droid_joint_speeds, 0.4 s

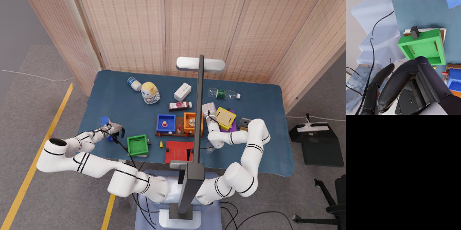R joints 62 -86 24 -101 -10 70 -78, 481 -148 135, 11 19 -98, 97 21 15, 32, tips -17 91 123, -33 118 147, -32 73 91, -46 74 76, -62 80 65. L joints -17 -38 -26 -106 -58 -11 138, 289 349 154, -36 -46 -81, 93 -24 -28, 32, tips 17 89 119, 41 118 147, 35 74 84, 48 75 70, 64 78 60. Camera -183 38 1301, 49 1 -87, 4 -100 1

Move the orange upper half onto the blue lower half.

[0.05, -0.01, 0.46, 0.54, 0.74, -0.64, 0.17, 0.70, 0.000, 0.000, 0.000, 0.000, 0.000, 0.000, 0.000, 0.000, 0.000, 0.000, 0.000, 0.000, 0.000, 0.000, 0.000, 0.00, 0.00, 0.00, 0.00, 0.00, 0.00, 0.00, 0.58, 0.000, 0.000, 0.000, 0.000, 0.000, 0.000, 0.000, 0.000, 0.000, 0.000, 0.000, 0.000, 0.000, 0.000, 0.000]
